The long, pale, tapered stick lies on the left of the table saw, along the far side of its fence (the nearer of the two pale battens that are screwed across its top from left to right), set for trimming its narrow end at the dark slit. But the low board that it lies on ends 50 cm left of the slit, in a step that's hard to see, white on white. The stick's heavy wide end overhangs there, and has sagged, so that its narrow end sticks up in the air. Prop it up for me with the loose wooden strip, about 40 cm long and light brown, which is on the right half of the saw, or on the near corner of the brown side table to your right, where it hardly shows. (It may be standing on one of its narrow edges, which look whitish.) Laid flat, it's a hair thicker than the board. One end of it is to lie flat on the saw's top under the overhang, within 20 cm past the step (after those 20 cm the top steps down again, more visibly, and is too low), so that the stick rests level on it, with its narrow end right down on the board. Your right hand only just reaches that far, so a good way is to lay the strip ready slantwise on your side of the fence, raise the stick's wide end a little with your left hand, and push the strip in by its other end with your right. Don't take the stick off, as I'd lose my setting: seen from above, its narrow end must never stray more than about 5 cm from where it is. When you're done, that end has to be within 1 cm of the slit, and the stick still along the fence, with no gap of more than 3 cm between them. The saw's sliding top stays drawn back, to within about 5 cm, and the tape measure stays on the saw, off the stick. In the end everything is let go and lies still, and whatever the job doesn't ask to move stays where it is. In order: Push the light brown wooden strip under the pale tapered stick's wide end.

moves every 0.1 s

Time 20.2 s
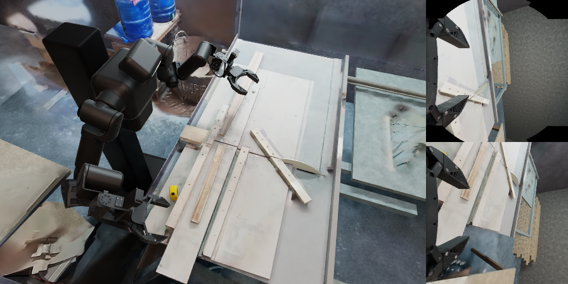C552 R459725340580560502502501400108e365733380 L550722510577528443440500420108e434743564

R501501501500499500463 L501502505500498501485
R501502502500497500464 L501504510499495502485
R503505505501494499469 L503507524498489504488
R504508506501492499485 L504509534498485505494
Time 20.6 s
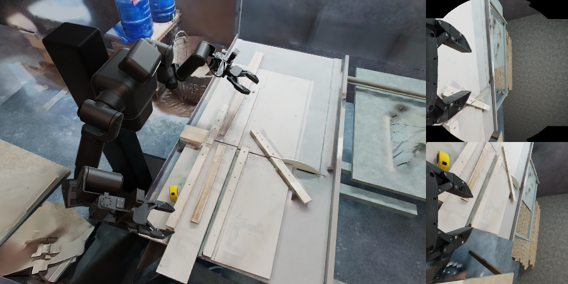C552 R460726341580560507509501400074e365734381 L551725517582531451450497414094e434744560

R505511508502488499500e493500504 L506512547498479507500
R506513511502485498500e491497501 L506515555497475509500
R506517510501483498500 L507515560496472509500e516509471
R508519512502481499500 L508515563496471509500e520504477
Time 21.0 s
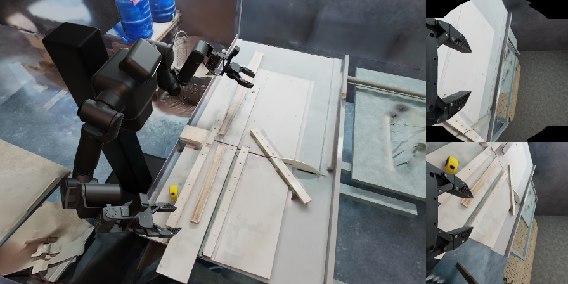C552 R463730346579557524529501404072e363734382 L553732537589540478480491402093e437748551

R509521515503479499500 L508518565496471509500
R510519515502478498500e498487485 L508518565495471509500
R511519515502477498500e498483480 L507520565495471510500
R509522513501478499500 L507521566495471511500e532493492
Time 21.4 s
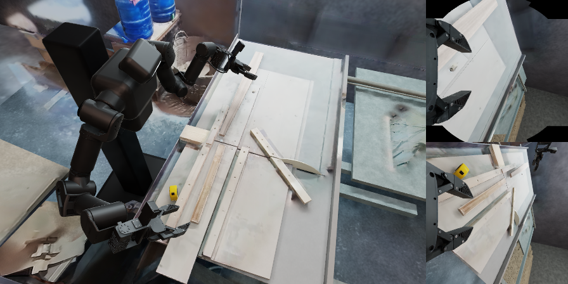C552 R468738353566553552561502421072e364729375 L556741568582555518530487406093e448747547

R509522515502478499500 L508520563495471510500
R511520516502478498500e517483476 L509519562495471510500
R512519515502478498500e520480474 L508519560495472509500
R509521513501478499500 L509518559495472509500e530482510
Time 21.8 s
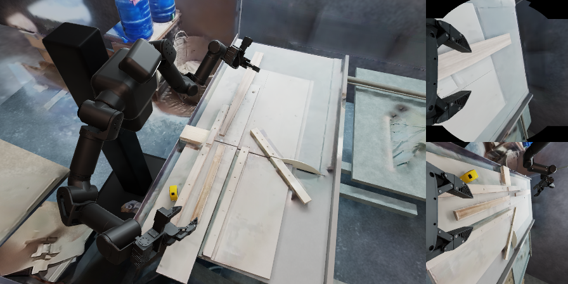C552 R471746360548550573583501445072e371723367 L558749595558567546569489428093e462742543

R509517513502481499500 L507518560496472510500e529479516
R510513511502484498500e532490487 L508519556497474510500
R509509509501487498500e526488487 L508515545497478508500
R505509506500489500500 L507511536497483506500
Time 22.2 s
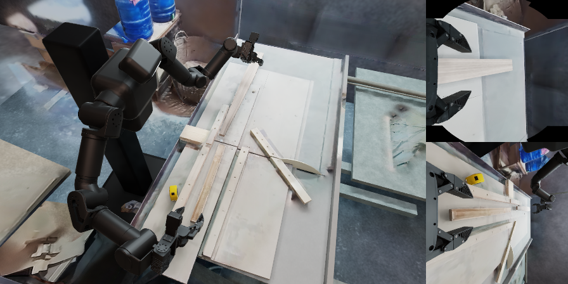C552 R474752364531547582593500464072e383720363 L561757617530575559590498457093e473733549

R504505504500492500500 L505508524498489504500
R505503503500496499500 L503505515499493503500e517485498
R502501502e503492495 L502502506499497501500e511492494
Re499493495 L503500498
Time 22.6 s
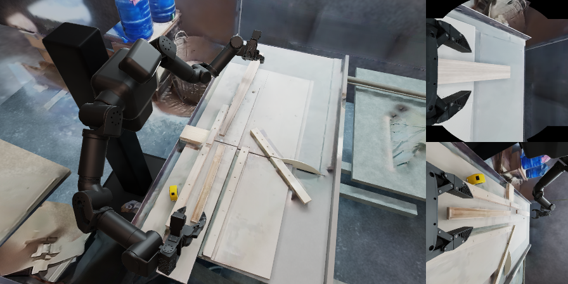C552 R476753366527547584595499470072e387719361 L561758623522576561594500466093e479727550

R499501499 L501501498
L501501498
L501501498
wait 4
R500505500 L501505501
R500509501 L501509502
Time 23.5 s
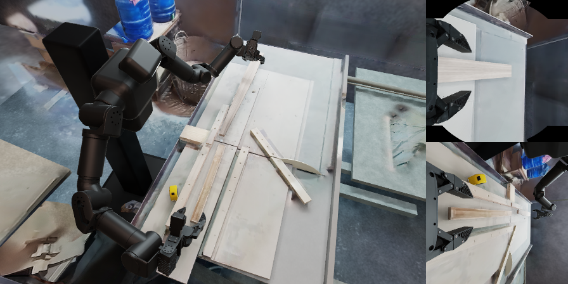C552 R475754365527547584595499470072e387719361 L562759622523577560594499465093e478727549

R500518504 L500518505
R501524505e503498499 L500523507
R501527506e505497498 L499527508e497502501
R498528504 L499526508e498502501
